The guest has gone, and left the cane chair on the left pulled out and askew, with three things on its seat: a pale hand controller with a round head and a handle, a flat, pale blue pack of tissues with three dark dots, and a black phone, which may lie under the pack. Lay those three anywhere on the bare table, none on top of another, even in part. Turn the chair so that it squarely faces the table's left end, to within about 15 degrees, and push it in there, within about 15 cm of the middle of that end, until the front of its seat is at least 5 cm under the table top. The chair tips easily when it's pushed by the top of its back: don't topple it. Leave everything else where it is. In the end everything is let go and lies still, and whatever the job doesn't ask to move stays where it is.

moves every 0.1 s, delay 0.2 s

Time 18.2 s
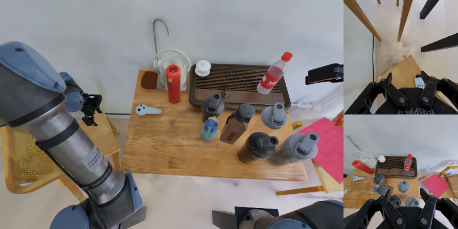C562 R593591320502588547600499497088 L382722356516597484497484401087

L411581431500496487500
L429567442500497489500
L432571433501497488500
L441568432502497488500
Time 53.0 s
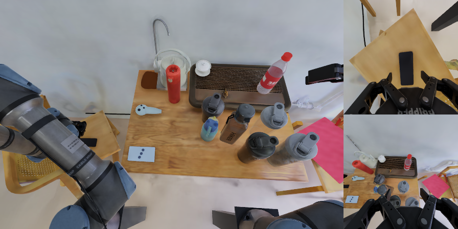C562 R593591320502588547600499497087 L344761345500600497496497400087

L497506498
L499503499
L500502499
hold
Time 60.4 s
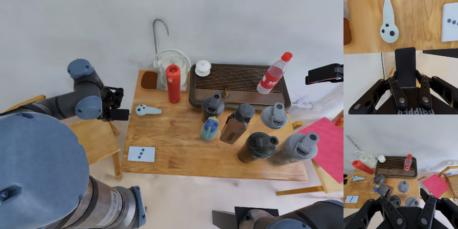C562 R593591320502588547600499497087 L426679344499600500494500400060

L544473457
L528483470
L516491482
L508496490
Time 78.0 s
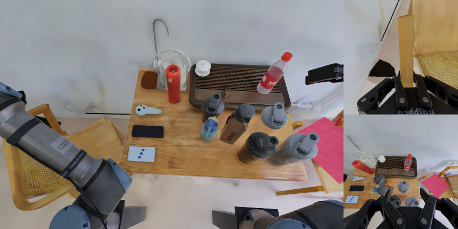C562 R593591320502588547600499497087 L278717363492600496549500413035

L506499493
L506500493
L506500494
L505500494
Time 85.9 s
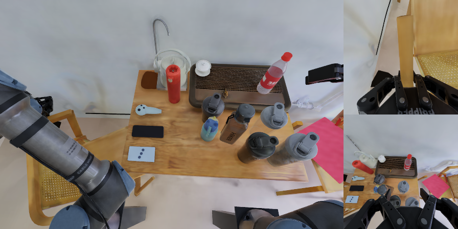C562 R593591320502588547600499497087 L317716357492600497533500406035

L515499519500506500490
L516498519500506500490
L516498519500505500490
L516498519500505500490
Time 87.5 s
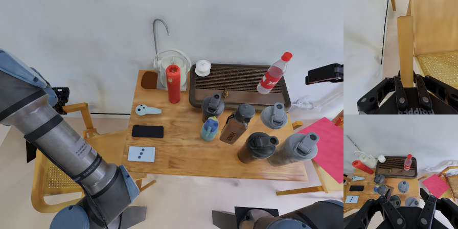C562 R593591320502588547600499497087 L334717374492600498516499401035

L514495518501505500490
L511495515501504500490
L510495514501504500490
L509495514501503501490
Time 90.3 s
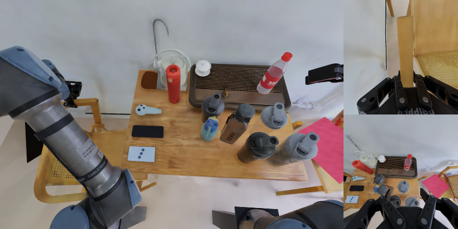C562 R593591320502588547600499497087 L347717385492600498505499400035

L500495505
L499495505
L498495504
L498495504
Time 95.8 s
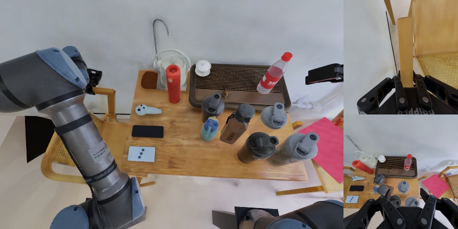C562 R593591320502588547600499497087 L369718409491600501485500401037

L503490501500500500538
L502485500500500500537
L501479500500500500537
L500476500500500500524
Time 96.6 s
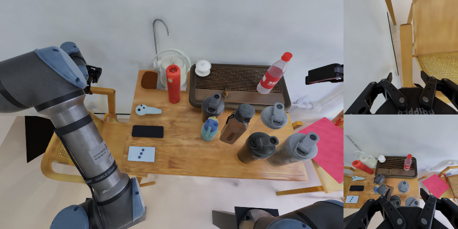C562 R593591320502588547600499497087 L370711410491600501485500401087

L500475499
L500475500
L500475500
L500474500
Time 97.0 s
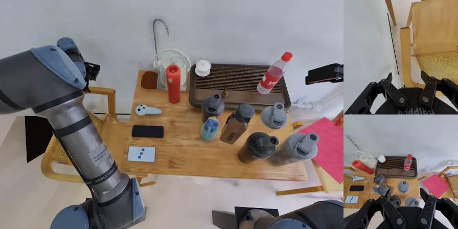C562 R593591320502588547600499497087 L370705410491600502485500401087

L500475499
L500481499
L501487499
L500493499
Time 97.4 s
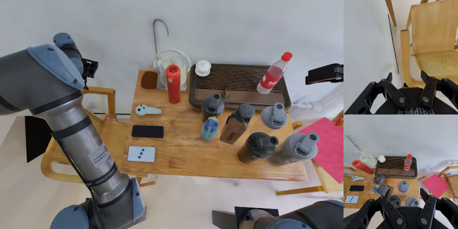C562 R593591320502588547600499497087 L370699410491600502485500401087

L500496499
L500498500
hold
hold
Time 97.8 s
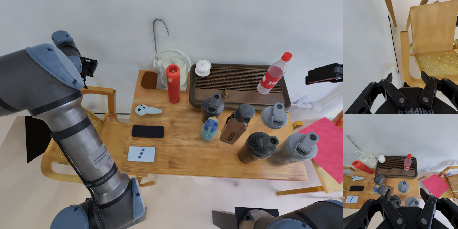C562 R593591320502588547600499497087 L370698410491600502485500401087

hold
hold
hold
hold
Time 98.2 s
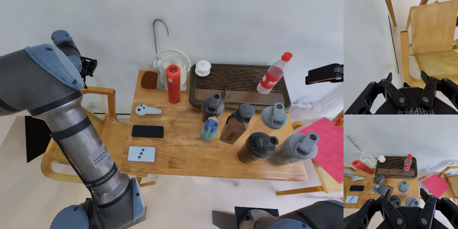C562 R593591320502588547600499497087 L370698410491600501485500401087

hold
hold
hold
hold
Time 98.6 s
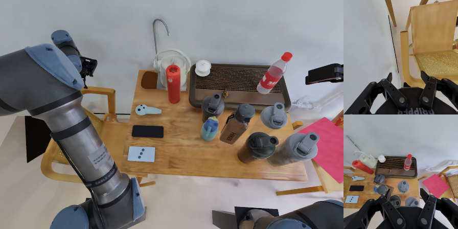C562 R593591320502588547600499497087 L370698410491600501485500401087

hold
hold
hold
hold
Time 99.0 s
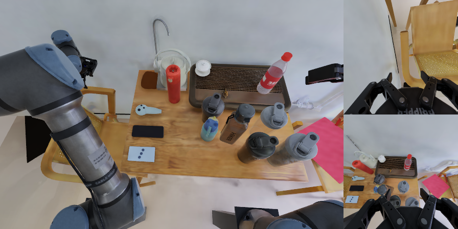C562 R593591320502588547600499497087 L370697410491600501485500401087

done
